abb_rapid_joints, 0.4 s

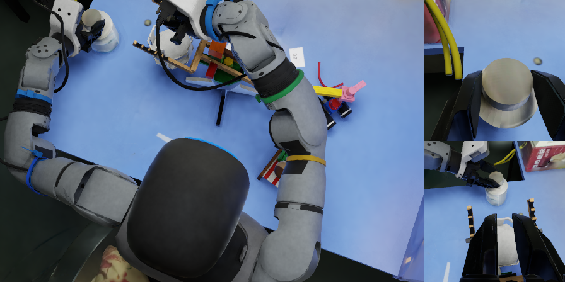R joints -103 -6 33 35 38 60 44, 309 174 277, 8 80 -59, 100 -10 1, 14. L joints -4 66 11 17 -50 28 -24, 326 363 104, 85 -6 -52, -7 -100 1, 42. Camera -14 -32 1008, 20 8 -98, 36 -93 0
T_ROB_R: MoveAbsJ [-102.5,-5.6,33.1,34.6,38.0,60.5,43.6], vmax, fine, tool0;
T_ROB_R: g_MoveTo 13.8;
T_ROB_L: MoveAbsJ [-4.4,66.4,11.2,16.7,-49.9,28.3,-23.9], vmax, fine, tool0;
T_ROB_L: g_MoveTo 42.4;

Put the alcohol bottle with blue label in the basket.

T_ROB_R: MoveAbsJ [-91.7,-22.7,31.3,12.2,42.3,67.1,46.7], vmax, fine, tool0;
T_ROB_R: g_MoveTo 13.6;
T_ROB_L: MoveAbsJ [-3.4,72.6,17.3,10.9,-55.4,37.0,-23.2], vmax, fine, tool0;
T_ROB_L: g_MoveTo 0.6;
